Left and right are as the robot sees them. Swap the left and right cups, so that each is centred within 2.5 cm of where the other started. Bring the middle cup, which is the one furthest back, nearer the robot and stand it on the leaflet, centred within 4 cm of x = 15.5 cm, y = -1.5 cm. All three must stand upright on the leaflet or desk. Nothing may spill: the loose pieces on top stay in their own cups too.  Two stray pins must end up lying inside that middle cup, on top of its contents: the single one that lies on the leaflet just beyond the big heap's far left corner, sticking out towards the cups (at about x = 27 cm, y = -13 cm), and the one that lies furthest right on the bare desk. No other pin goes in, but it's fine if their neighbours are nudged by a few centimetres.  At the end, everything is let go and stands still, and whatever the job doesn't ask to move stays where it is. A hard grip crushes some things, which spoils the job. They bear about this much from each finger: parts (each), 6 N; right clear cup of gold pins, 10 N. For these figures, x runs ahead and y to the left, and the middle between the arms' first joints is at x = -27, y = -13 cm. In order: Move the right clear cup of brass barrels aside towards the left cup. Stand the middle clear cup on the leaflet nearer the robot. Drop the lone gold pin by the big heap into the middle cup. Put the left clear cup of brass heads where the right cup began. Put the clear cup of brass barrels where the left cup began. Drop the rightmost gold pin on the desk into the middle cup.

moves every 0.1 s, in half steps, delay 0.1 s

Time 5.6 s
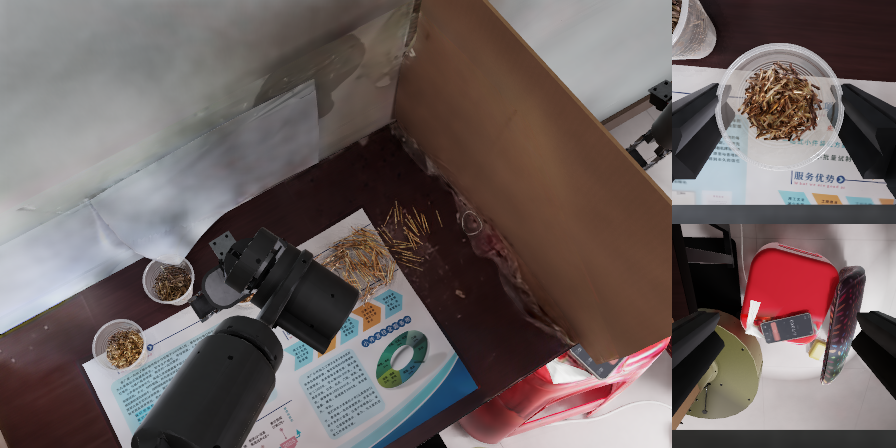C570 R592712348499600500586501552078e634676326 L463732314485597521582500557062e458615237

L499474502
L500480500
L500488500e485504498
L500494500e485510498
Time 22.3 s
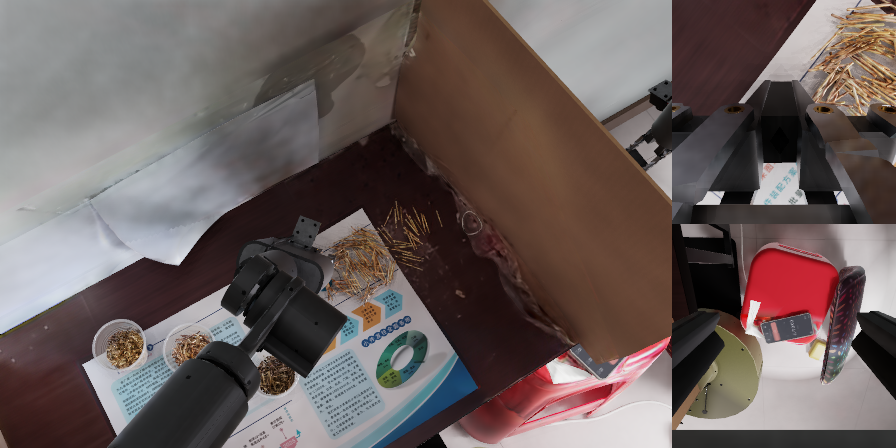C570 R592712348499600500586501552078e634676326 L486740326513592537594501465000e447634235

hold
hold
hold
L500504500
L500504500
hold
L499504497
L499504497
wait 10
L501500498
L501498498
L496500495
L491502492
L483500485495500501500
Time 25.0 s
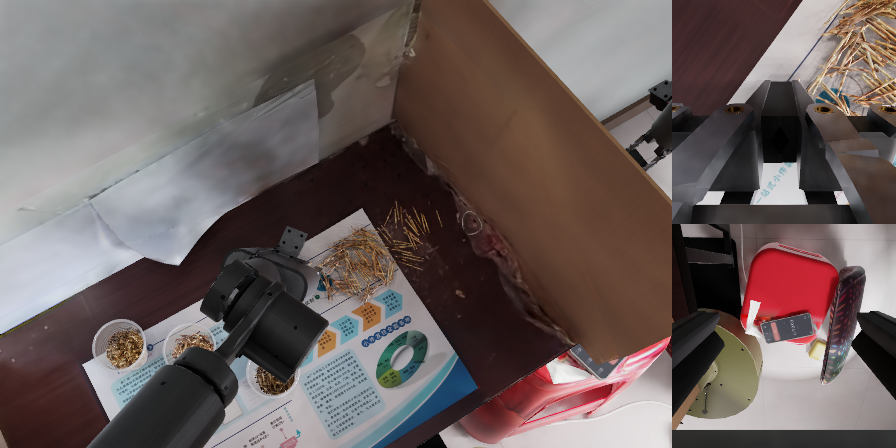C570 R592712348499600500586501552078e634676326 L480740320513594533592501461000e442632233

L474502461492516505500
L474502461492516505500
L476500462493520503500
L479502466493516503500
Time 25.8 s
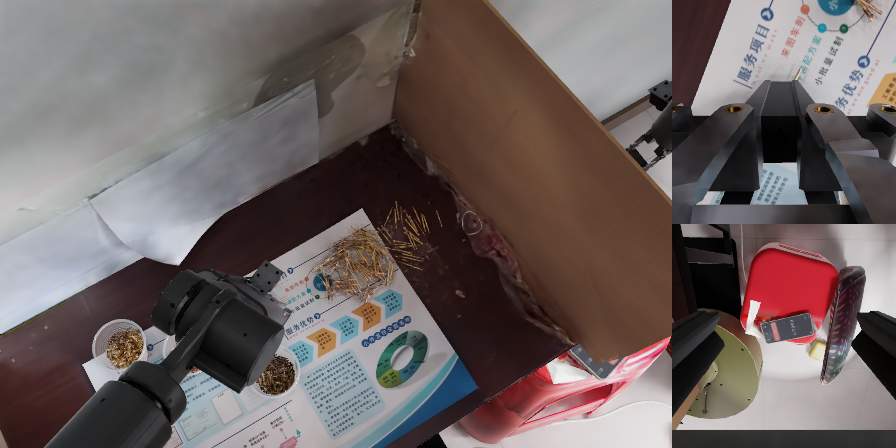C570 R592712348499600500586501552078e634676326 L472741308514597522582501442000e433631230

hold
L498492499
L499482497
L500484500498490499514
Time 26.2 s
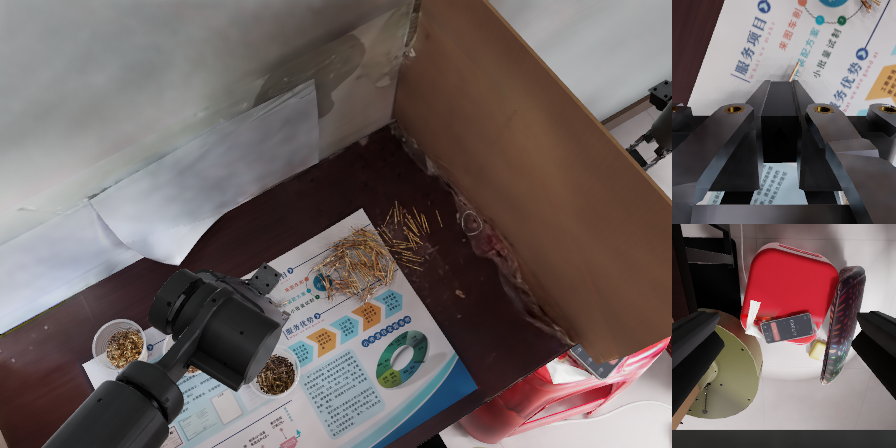C570 R592712348499600500586501552078e634676326 L472740307514597521582501442000e434630230

L499490502496480500507
L500496500493464500511
L502500501490452501505
L501500498487442502516
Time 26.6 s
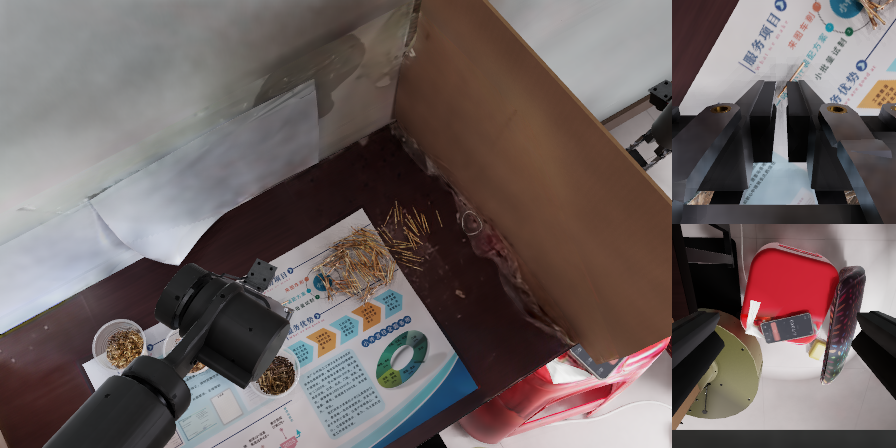C570 R592712348499600500586501552078e634676326 L472738307509598519594497466009e438627232

L501500498486432503514
L503502499486432503520
L503502499486434501513
L504502498488444500516
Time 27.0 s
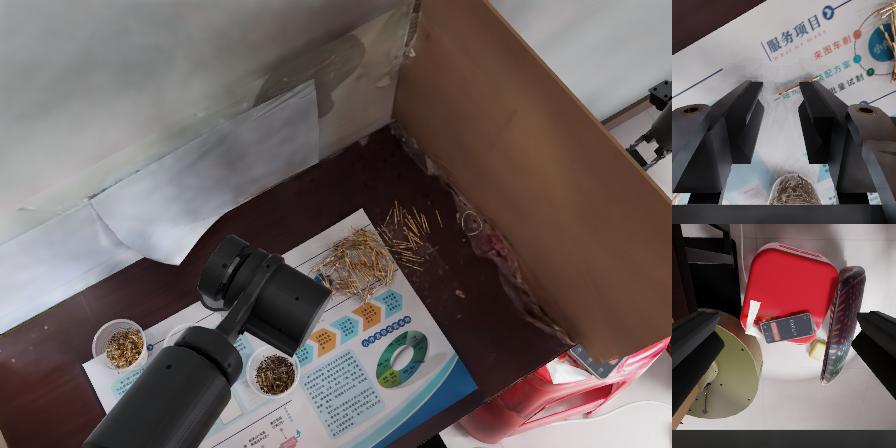C570 R592712348499600500586501552078e634676326 L471738307500599511598498519030e449627236

L505502496490456501510
L503500499493470500509
L504502498496482500505
L503502499497492501500
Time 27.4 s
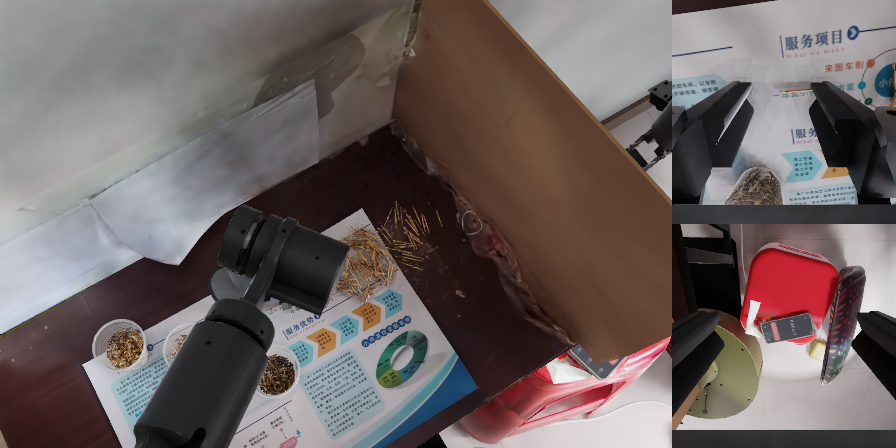C570 R592712348499600500586501552078e634676326 L471738307497600505590500543040e457630238

hold
hold
hold
hold
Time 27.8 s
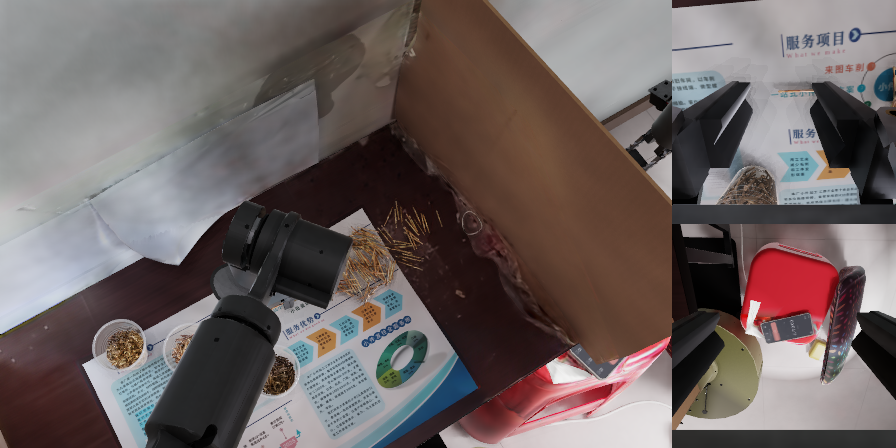C570 R592712348499600500586501552078e634676326 L472739307497600505590501544040e459632238

L501502503500500500487
L502504504500498500487
L504506505500498500490
L502506504
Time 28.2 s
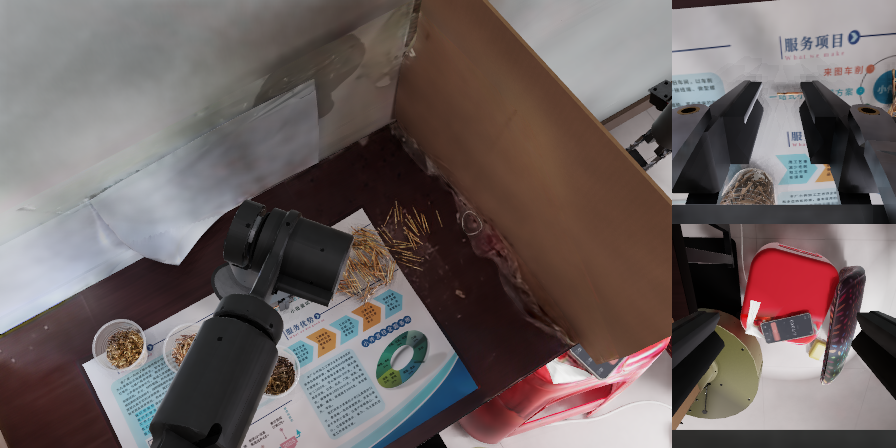C570 R592712348499600500586501552078e634676326 L472739308497600505590501545025e460633238

L503504502
L503504502
L502504504
L502502504
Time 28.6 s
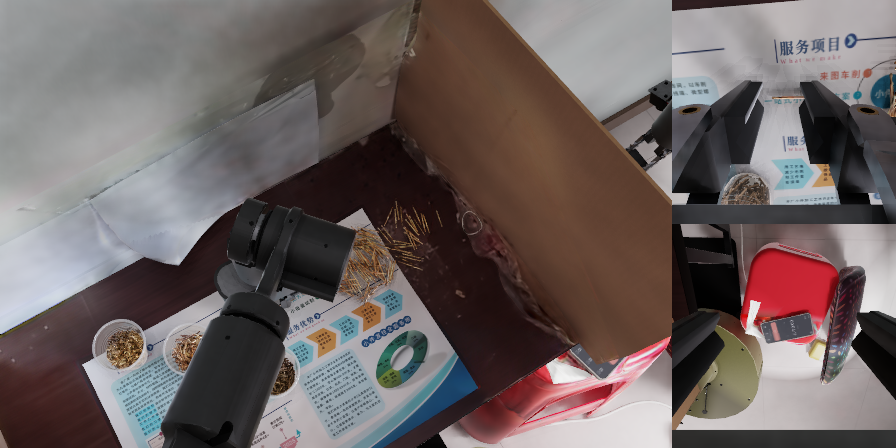C570 R592712348499600500586501552078e634676326 L472740308497600505590501544025e463635238

L503502502
L503504502500498500500
L502504504
L502504501
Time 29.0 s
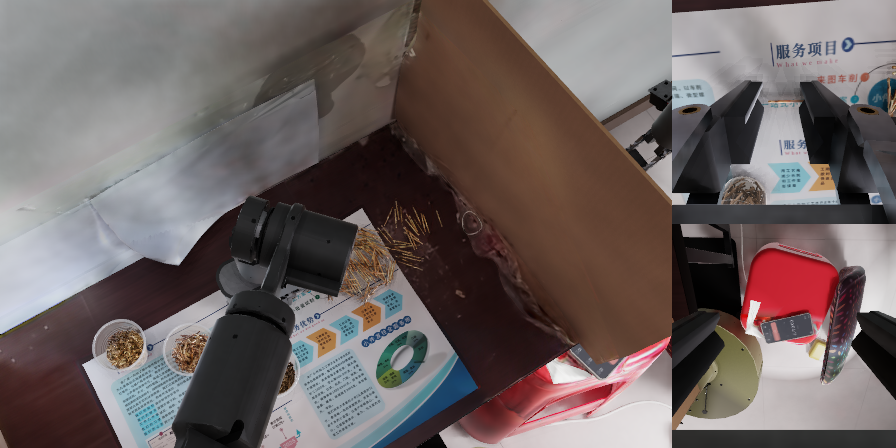C570 R592712348499600500586501552078e634676326 L473741309497600505589501545025e465636238

L501504498
L500504500
L500504500
L500504500
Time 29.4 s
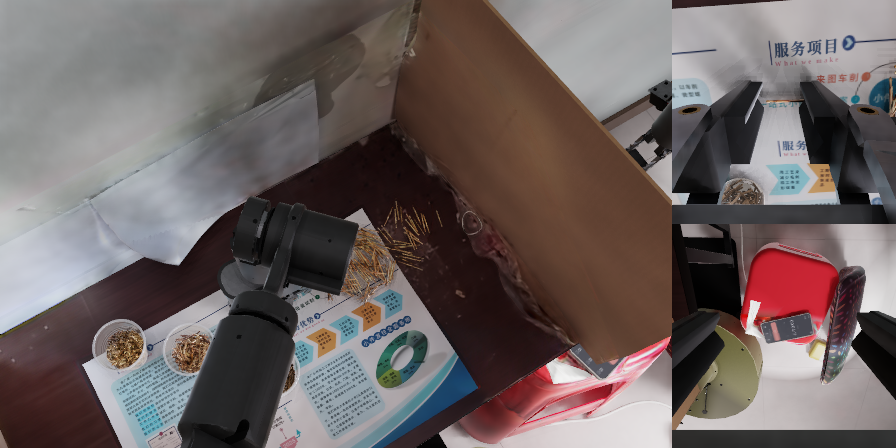C570 R592712348499600500586501552078e634676326 L473741309497600505589501546025e466637238

hold
hold
hold
hold
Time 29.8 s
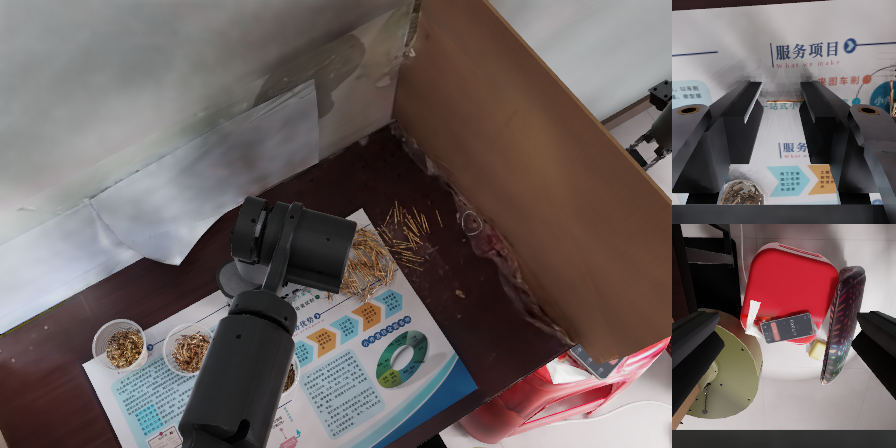C570 R592712348499600500586501552078e634676326 L472741309497600505589500546026e466638238

L500502500500500500489
L502502501500500500489
L500500500500500500491
hold
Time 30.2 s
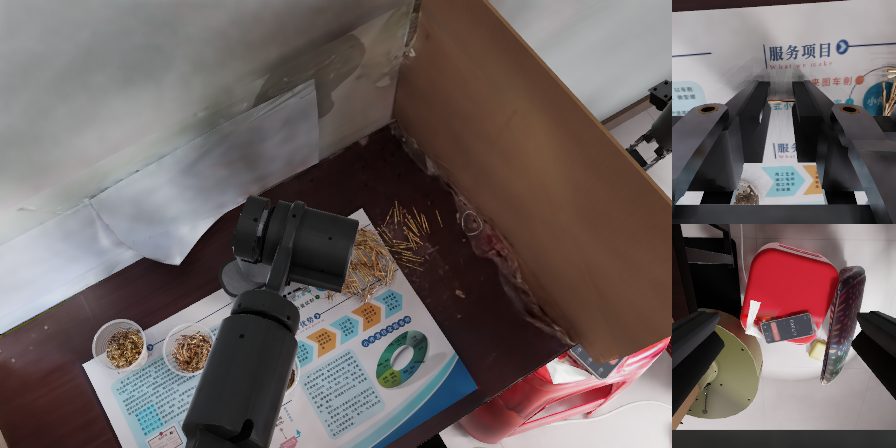C570 R592712348499600500586501552078e634676326 L473741310497600505589500545015e467638238

hold
hold
L501496498
L501492498
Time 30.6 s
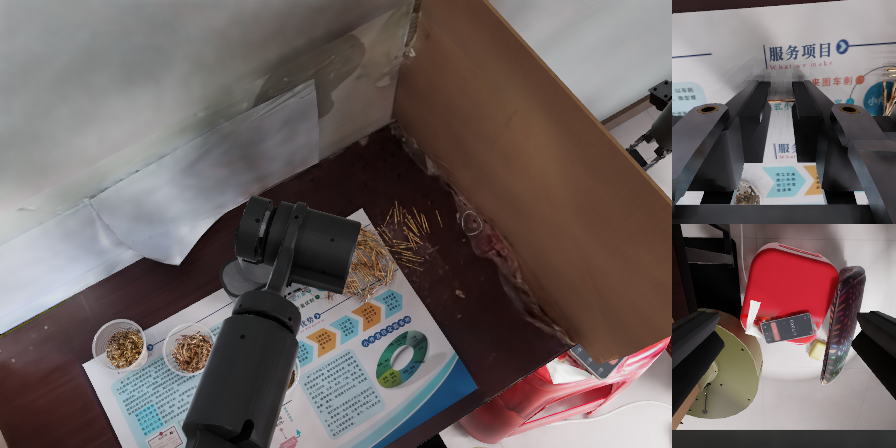C570 R592712348499600500586501552078e634676326 L473741309497600505590501545015e466637238

L500484500
L500478500
L499476502
L497476501
